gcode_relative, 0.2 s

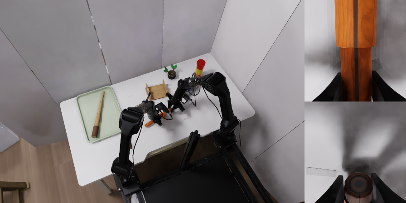R 299 -110 21, -10 36 -93, -96 -26 0, 26. L 272 14 20, 4 -23 -97, -98 -22 1, 27. Camera -333 279 1292, 49 -20 -85, -38 -92 -1

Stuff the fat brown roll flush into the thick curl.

T1 G91 G1 X-0.1 Y-0.2 Z-0.7 A0.0 B0.0 C0.0 S15.6
T2 G91 G1 X0.0 Y0.0 Z0.0 A0.0 B0.0 C0.0 S15.8
